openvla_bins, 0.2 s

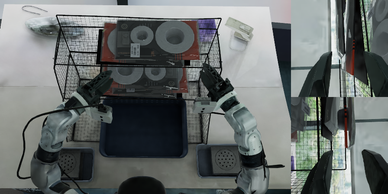R 164 -74 852, -50 -79 34, 2 -41 -91, 39. L -99 -54 839, 69 -64 34, -6 42 91, 40. Camera 1147, 1 -39 -92

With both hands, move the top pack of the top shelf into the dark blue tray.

128 126 129 128 128 129 124 130 126 129 129 128 128 125
